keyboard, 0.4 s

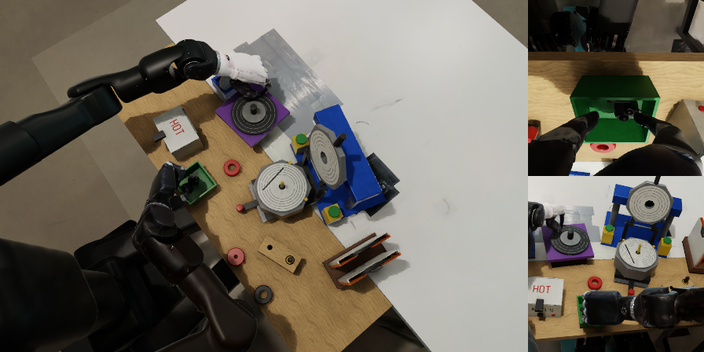R -212 864 216, 27 94 20, -62 1 78, 31, tips -19 82 182, -20 131 191, -27 87 128, -44 92 126, -64 97 121. L -20 849 457, 15 96 -25, 94 -7 32, 0, tips -2 112 160, -3 141 166, 13 111 115, 30 104 112, 46 110 111. Camera 917, -1 96 27, 100 1 0

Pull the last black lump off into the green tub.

R> a2 r12 s2 z7
